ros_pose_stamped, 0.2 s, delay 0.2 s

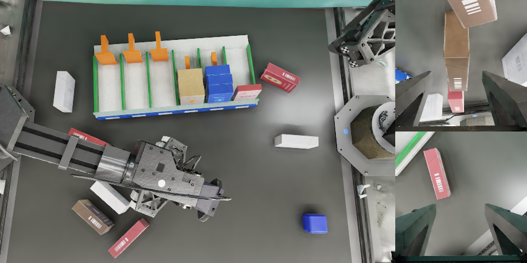R 154 -294 215, 29 33 -90, 75 -66 0, 42. L -96 90 73, 20 46 -86, -91 41 0, 42. Camera -137 -3 677, 21 -3 -98, 1 -100 4
right_pose: {position: {x: 0.1540, y: -0.2940, z: 0.2151}, orientation: {x: -0.889, y: -0.399, z: -0.207, w: 0.092}}
right_gripper: {position: 0.0425}
left_pose: {position: {x: -0.0957, y: 0.0896, z: 0.0732}, orientation: {x: -0.526, y: 0.809, z: 0.144, w: 0.219}}
left_gripper: {position: 0.0423}

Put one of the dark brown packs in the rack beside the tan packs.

right_pose: {position: {x: 0.1537, y: -0.2939, z: 0.2151}, orientation: {x: -0.889, y: -0.398, z: -0.207, w: 0.091}}
right_gripper: {position: 0.0426}
left_pose: {position: {x: -0.0939, y: 0.0943, z: 0.0409}, orientation: {x: -0.526, y: 0.809, z: 0.145, w: 0.220}}
left_gripper: {position: 0.0426}
